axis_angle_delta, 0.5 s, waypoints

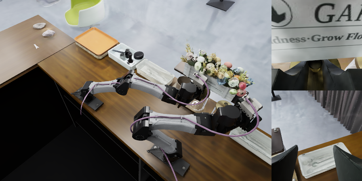R 249 -522 345, 90 -43 2, -43 -90 0, 60. L 377 -264 196, 98 -18 -5, -17 -98 4, 20. Camera -430 -443 1092, 49 40 -78, 63 -78 -1

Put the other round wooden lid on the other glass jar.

right position: 0.0 0.0 0.0; rotation: 0.40 0.24 -0.89 0.1; gripper: 6.0
left position: 0.1 -0.4 -2.3; rotation: 0.88 0.38 -0.29 1.8; gripper: 0.0
